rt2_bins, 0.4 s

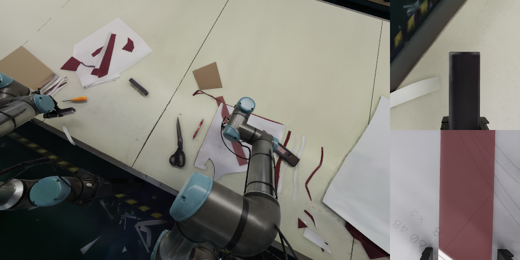R 666 -248 9, 0 1 -100, -65 76 0, 68. L 300 695 76, 0 0 -100, 78 62 0, 30. Camera 294 -178 920, 28 13 -95, 42 -91 0

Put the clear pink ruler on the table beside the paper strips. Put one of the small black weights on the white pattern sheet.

0 126 130 132 128 129 128 137 128 128 128 128 128 128 233
